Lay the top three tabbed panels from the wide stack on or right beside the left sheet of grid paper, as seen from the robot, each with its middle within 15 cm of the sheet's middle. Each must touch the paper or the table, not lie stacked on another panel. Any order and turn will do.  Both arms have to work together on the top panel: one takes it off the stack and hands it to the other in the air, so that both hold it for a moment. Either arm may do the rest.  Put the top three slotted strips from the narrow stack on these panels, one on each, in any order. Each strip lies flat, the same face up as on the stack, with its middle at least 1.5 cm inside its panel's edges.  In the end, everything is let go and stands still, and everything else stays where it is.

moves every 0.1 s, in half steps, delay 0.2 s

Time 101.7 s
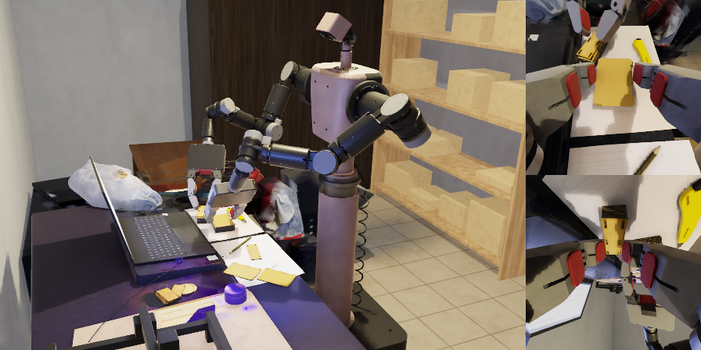C520 R442704716496570429600499493032e497652814 L461706698476571566595502532070e545630629

L500502500500500500507
L500502500500500500507
L500500500500500500507
L500500500500500500508
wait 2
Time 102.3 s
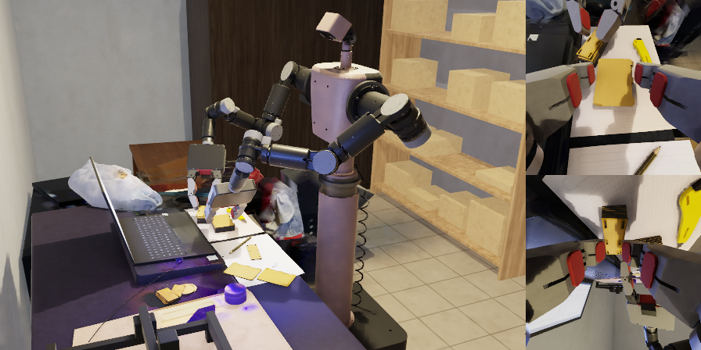C520 R442704716496570429600499493032e497652814 L461706698476571566595502532080e545630629

hold
hold
hold
hold
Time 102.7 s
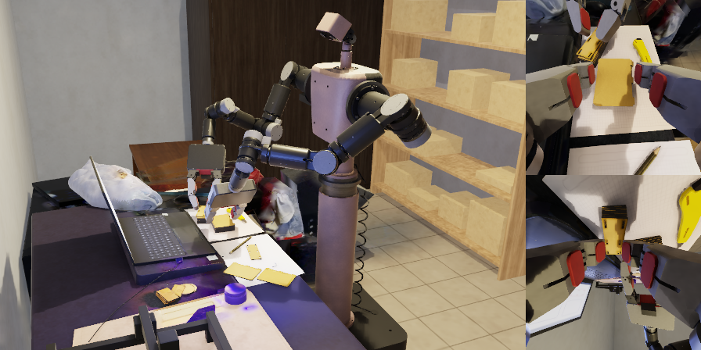C520 R442704716496570429600499493032e497652814 L461706698476571566595502532079e545630629

hold
hold
L500500500500500500493
L500500500500500500493
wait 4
